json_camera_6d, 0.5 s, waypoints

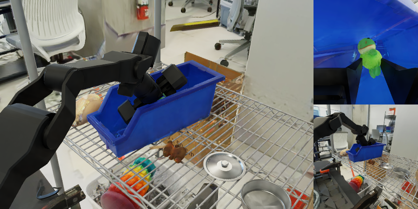R 13 0 820, 34 31 89, 78 -62 -8, 30. Camera 509, 0 -84 -54
{"arm": {"position": [0.013, 0.000, 0.820], "rotation": [-0.527, -0.716, 0.458, 0.777, -0.624, -0.081], "gripper": 0.030}}

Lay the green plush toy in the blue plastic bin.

{"arm": {"position": [0.013, -0.002, 0.819], "rotation": [-0.527, -0.717, 0.456, 0.776, -0.624, -0.084], "gripper": 0.054}}
